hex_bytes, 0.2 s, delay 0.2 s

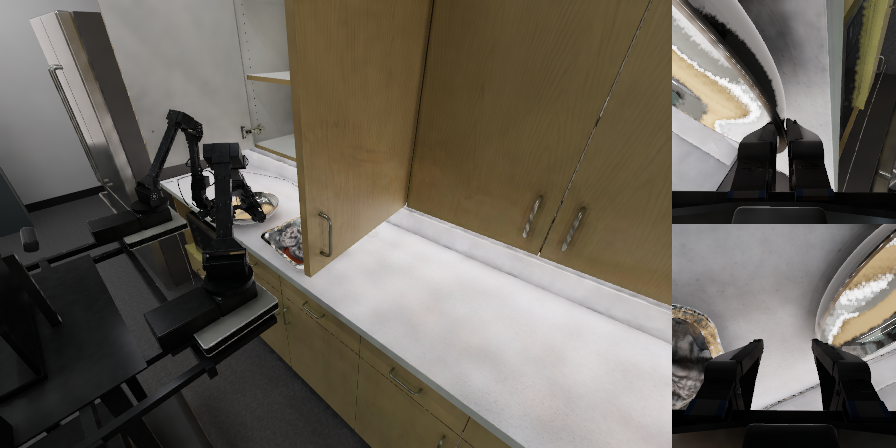R -347 677 1163, 3 86 51, -63 -39 68, 48. L -577 730 1297, 7 74 67, -76 47 -45, 7. Camera 780, 0 52 85, 100 0 0

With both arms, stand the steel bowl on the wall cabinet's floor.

7BD8358997B47C57F242C800800800800800800FFF
